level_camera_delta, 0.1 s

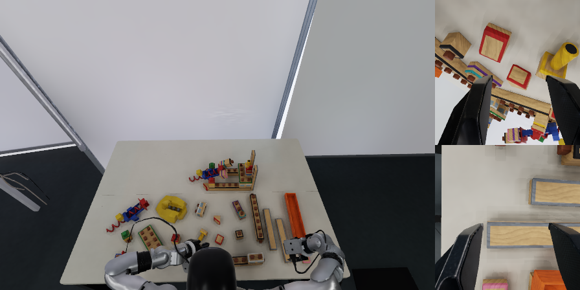R 286 928 259, -45 89 7, -8 -12 99, 48. L -60 942 296, 50 73 46, -86 39 32, 42. Camera 1015, 0 74 67, 100 0 0

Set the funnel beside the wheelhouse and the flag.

R500500500500500500501 L472520510519510527499
